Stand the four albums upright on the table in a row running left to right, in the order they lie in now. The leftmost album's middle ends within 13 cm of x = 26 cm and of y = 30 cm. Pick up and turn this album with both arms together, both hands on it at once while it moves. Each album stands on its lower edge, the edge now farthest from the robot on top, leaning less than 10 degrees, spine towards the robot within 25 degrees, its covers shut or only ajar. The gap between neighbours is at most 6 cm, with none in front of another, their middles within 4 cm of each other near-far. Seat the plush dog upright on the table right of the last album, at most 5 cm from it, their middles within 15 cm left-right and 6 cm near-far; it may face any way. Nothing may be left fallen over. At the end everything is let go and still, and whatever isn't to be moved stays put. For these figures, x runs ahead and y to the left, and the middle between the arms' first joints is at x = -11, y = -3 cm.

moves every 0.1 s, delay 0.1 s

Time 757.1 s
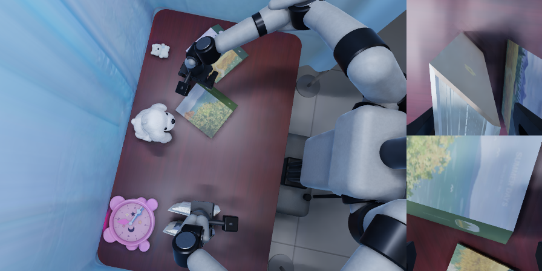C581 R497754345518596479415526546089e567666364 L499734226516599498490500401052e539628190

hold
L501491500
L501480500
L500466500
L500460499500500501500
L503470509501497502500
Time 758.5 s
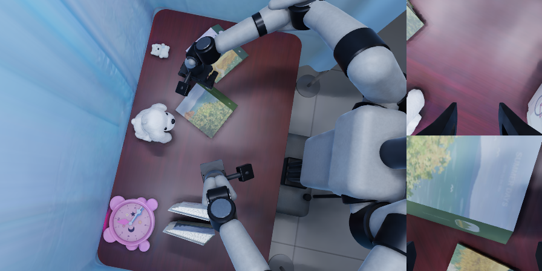C581 R497754345518596479415526546089e567666364 L506724263499598521525521405029e542622191

L524538555512489500494e469544514
L524537557512489500490
L523535558512488501493
L526534560512487502491
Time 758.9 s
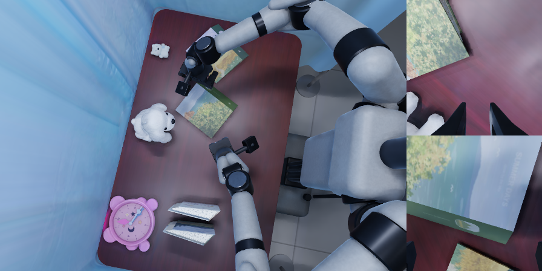C581 R497754345518596479415526546089e567666364 L513739285490593536541537417016e531639198

L527534559512485502495
L525531556511486502495
L524529552510487502500
L519520539508490502495
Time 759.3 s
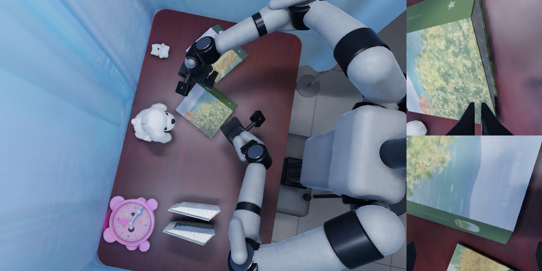C581 R497754345518596479415526546089e567666364 L521753306476586546555551434003e524665211

L515513528505494501500
L505505514503497501500
L499500505
L499498501
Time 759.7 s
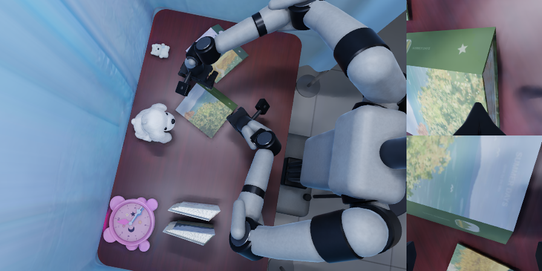C581 R497754345518596479415526546089e567666364 L525758315471582549559555442000e526678220

hold
L499499501
L499498501
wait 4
R501507500 L500504500
R502514499 L501509500
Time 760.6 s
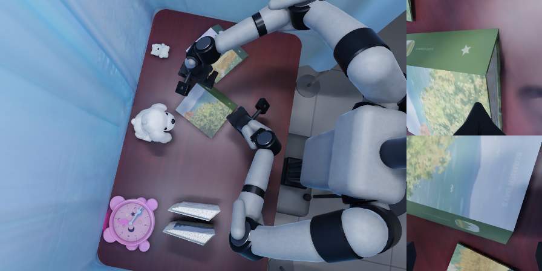C581 R497754345518596479415526546089e567667364 L525757316471582550559556442000e526679220

R504523499 L502515500
R507530498 L503519501
R507526498 L506517502500500499500
R506519497 L506515502
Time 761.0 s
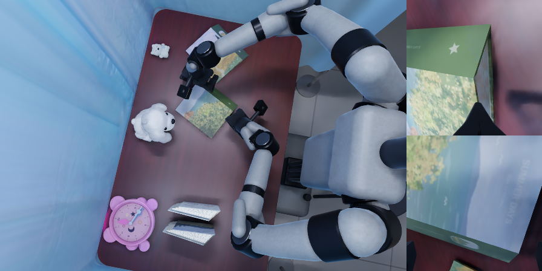C581 R498761343518596477416527546089e566670363 L525763315470582549560556443000e528682220

R507510496 L500509505
R510505495 L494504508
R511502494 L495501508
R513504496 L498500505
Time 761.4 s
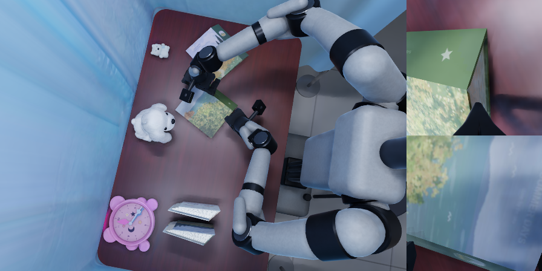C581 R499764341517596478415526546089e567672362 L524766317470582549560556443000e528684221

R514502494 L499500503
R514501492500499498500 L499500503
R513495492500499500500 L499500502
R512490492501499501500 L499499502
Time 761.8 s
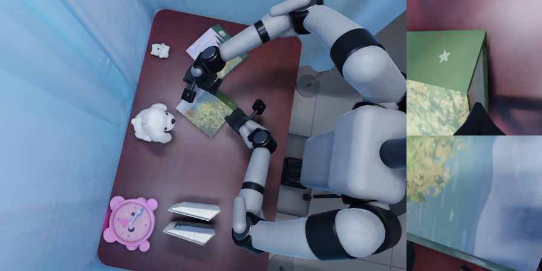C581 R501762342514597481415522548090e569671364 L524766317471582549560555443000e528684222

R514483490501499501500 L499499501499500500500
R515480489502499502500 L500499500
R519477487502499503500 L501500500
R521476487503499504500 L501501500500500500500
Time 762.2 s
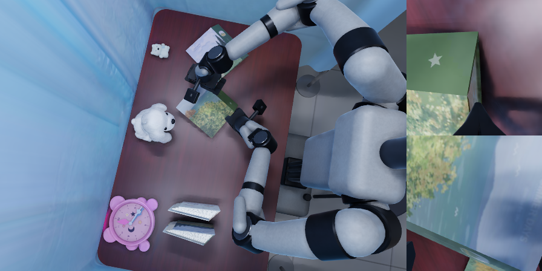C581 R502753339507599485414514548090e573665367 L525767317472583548561554442000e528684222

R526476484503499504500 L501501499
R529476483503499504500 L502502499500500500500
R531478480503499503500 L501502498
R533480479503500502500 L501502498499500500500
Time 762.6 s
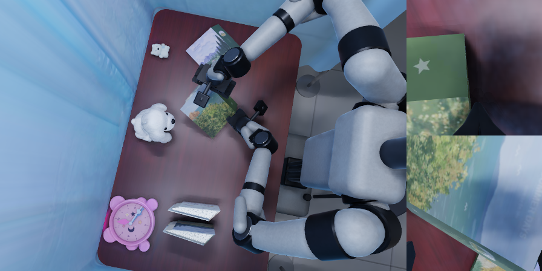C581 R508740334497600492412501548090e579658371 L527768316473584548562553442000e529685222

R534481478 L501502498
R535482478 L501502498
R533486480499500497500e507483501 L502501498
R531488480499500497500e504484500 L502500497
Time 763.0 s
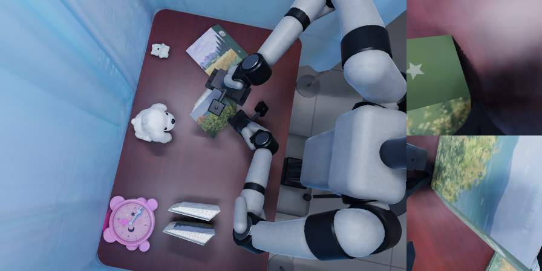C581 R519731326494600494412497548090e583654372 L528769315474584547562552441000e529685222

R530491481 L503499495
R529493481 L506498495
R527498483 L508500494
R526500484 L508503491
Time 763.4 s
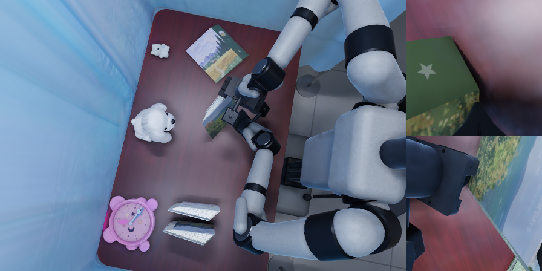C581 R529726317495600493412499548090e584650372 L529768315472583548561554442000e529685221

R522502486e499490497 L507503492
R519503488e498493498 L507503494
R510502493 L506503495
R506503496 L505503494
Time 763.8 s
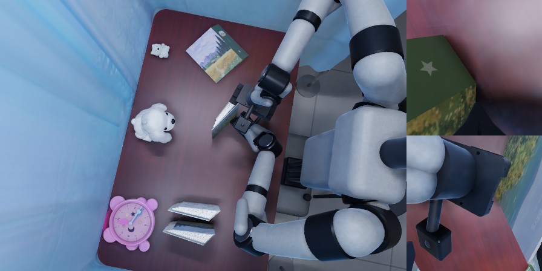C581 R537726312496600493412500548090e583647371 L530768313472583548561554442000e529685220

R504503499 L505503495
R504503500e501494499 L504503496
R504502501e501493499 L504502497
R502502501 L504502497
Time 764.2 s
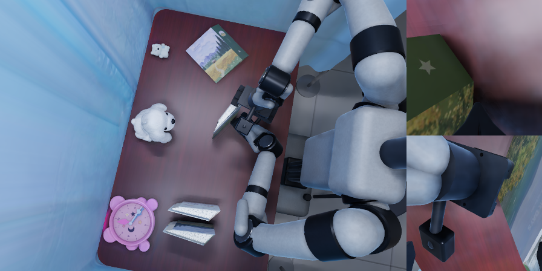C581 R538726311496600493412500548090e582647371 L530768313472583548561554442000e530685220

R502502501 L504502497
R502502501 L503502497
R501502501 L502502498
R501502501
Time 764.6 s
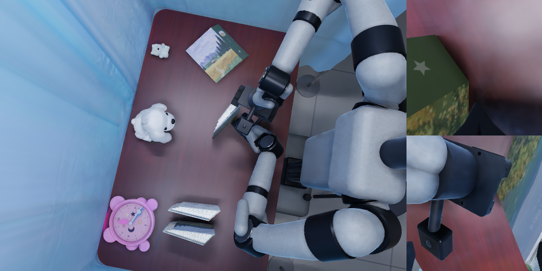C581 R538726311496600493412500548090e582646371 L531769312473584547561553442000e530685220

R501502501
R501502501
R501501501
R501501501
R501501501
R501501501
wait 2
R501493500
R500484500
R497483507e506474498 L502490499500500499514
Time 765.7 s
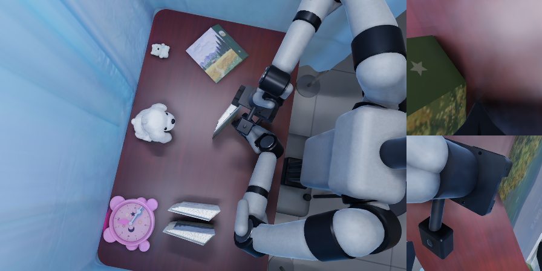C581 R539725311498600493413502548090e583645371 L531769312473584547561553441000e530685219

R492485514502501502500e509470497 L503480498499499499506
R489491531505505501500 L507461494495495494510
R485494542506508501500 L509450489490492490506
R482499552506508500500 L509438492490493488518
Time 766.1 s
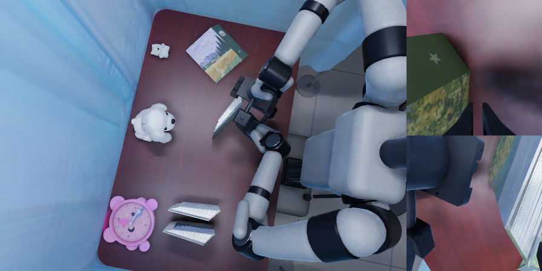C581 R537722319498600496415500552090e586637370 L535759310476588541567546442009e528681219

R479502557506508499500e511479495 L508435493489494487514
R479509559505506497500e504484495 L506436498489496485521
R479513556503503496500 L503439503489499484516
R478519549501501495500 L495451512490501487523
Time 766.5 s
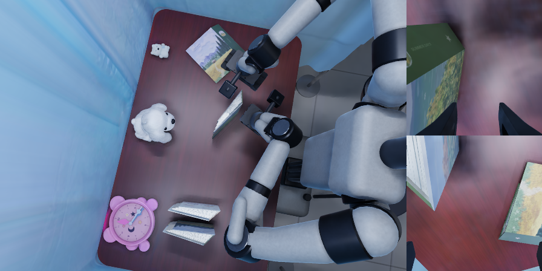C581 R530726343503600504421500561090e589631369 L539734307494597525580520443034e522667221

R482525547499501494500 L489464517490502490516
R482528546499500493500 L482481519493502493528
R484528546499500493500 L478488522497502497521
R480526545499500494500 L482498516498501498520
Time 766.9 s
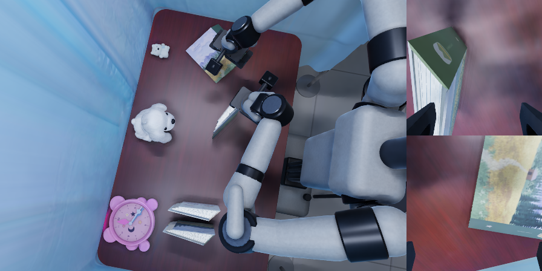C581 R523737365512599504423507563090e584636369 L533722313507599513581502441067e519654229

R481525545498500494500 L487501514500501499511
R482526546498500494500 L492512511501501500496e500500509
R483527546499500494500 L494522509500501500492e501506508
R484525541499500494500 L498523504500501499482
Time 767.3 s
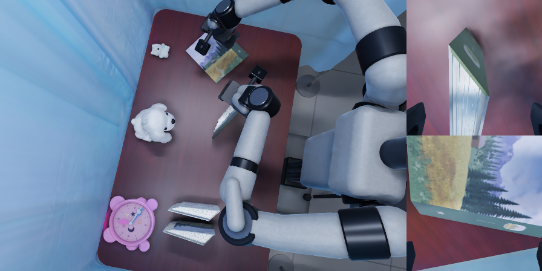C581 R516747388520598503425513564090e575645367 L528726317508599512581501441076e519653233

R485524534499500495500 L502518504501501499487
R488518521498499497500 L501513503501501500486
R491513511498499497500 L501510502500501500492
R494506502 L501504503501501500469
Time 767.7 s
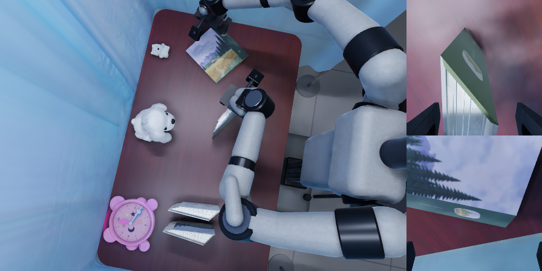C581 R512755404526596504426517565090e565656363 L527733318509599511581500441054e519657234

R494502495 L501501503501501500473
R496499494 L501500503501501500462
R496499495 L501500502500500500469
R497498496 L501500502500500500470
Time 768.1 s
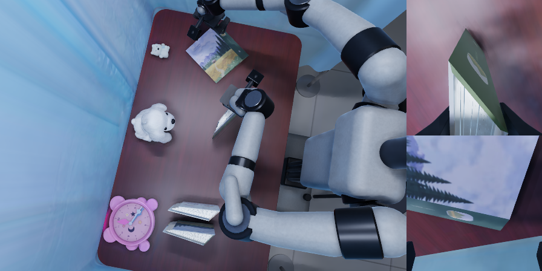C581 R511756404527596503426518565090e562659362 L527734318508599512580500441031e519657234

R497499496 L502499503501501499470
R497499497 L501494502
R498499499 L501490501
R498499499 L500484501
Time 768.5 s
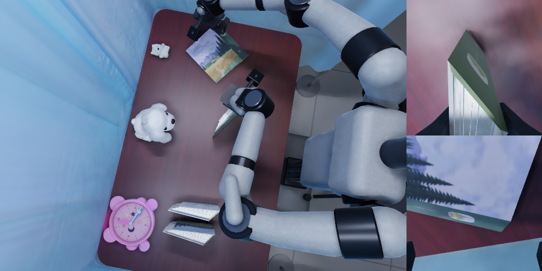C581 R511756404527596503426519565090e562659362 L528733318509599512580500440031e519657234

L498478501
L496481500
L496486499
L498492499
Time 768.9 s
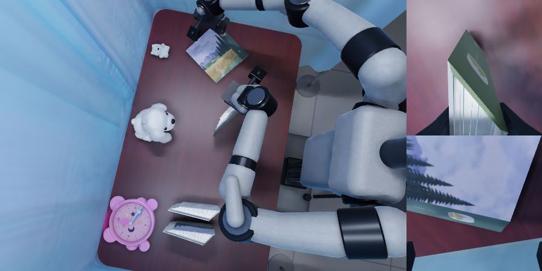C581 R511756404527596503426519565090e562659362 L528728319509599513579501439031e519654234

L497494500
L498495500
L498496500
L498496500
L498495500
L498496500
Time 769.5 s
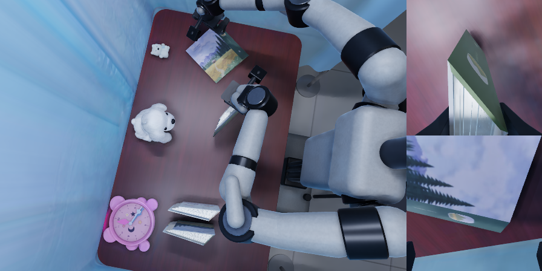C581 R511756404527596503426519564090e562659361 L528727319509599513580501440031e519653234

L499498500
hold
hold
L496500491500504500490
L493500482500508501490
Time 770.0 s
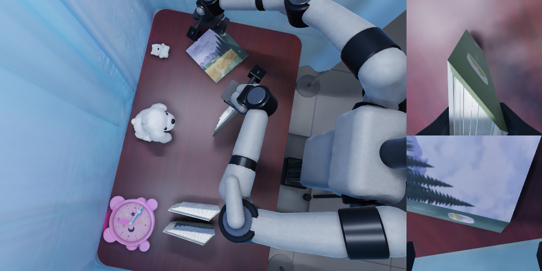C581 R510756404527596503426519564090e562659361 L528726319509599513579500439031e519652232

L485502464499514501490
L481504451499520501490
L473503440499522501490
L472502436499523501490
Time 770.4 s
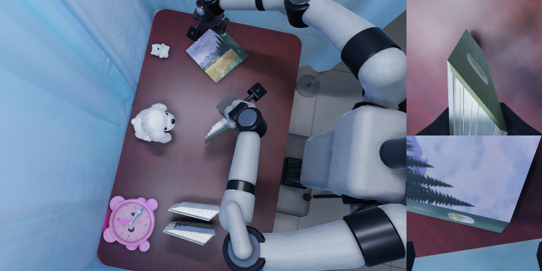C581 R510756404527596503426519564090e562659361 L523726305512599511562501421031e521643219

L473502434499524502490
L475503435499525501490
L474504435499524501490
L473504434498524501490
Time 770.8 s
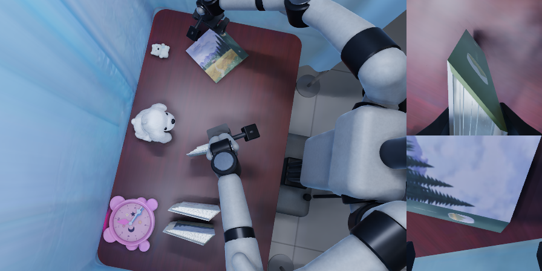C581 R510756404527596503426519564090e562659361 L514726281514599506528502404031e529634200

L477504436498523500490
L478503439499521500490
L483505449500513500490e511503482
L490509456501506500490e510505483
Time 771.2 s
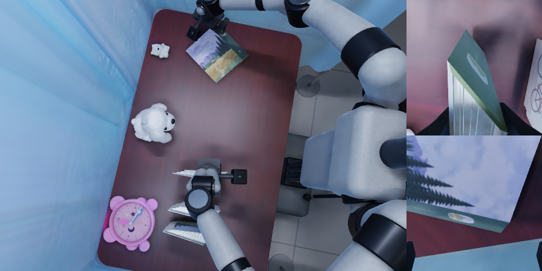C581 R510756404527596503426519564090e562659361 L505727258514599499497499400031e534632193

L500514470501502498490
L501514480
L502515492
L504516498
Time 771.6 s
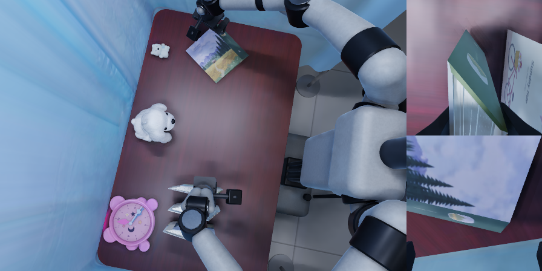C581 R510756404527596503426519564090e562659361 L501730244513599498492499400031e537633188

L503511499500500499520
L503506500500500499520
L502504501501501499517
L502503501
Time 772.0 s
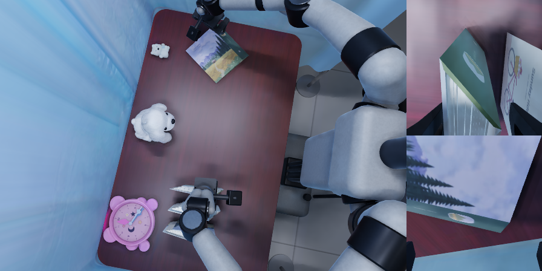C581 R510756404527596503426519564090e562659361 L502733244514599499492500400047e537635188

L502503500
L503503500
L502502500
L501502500
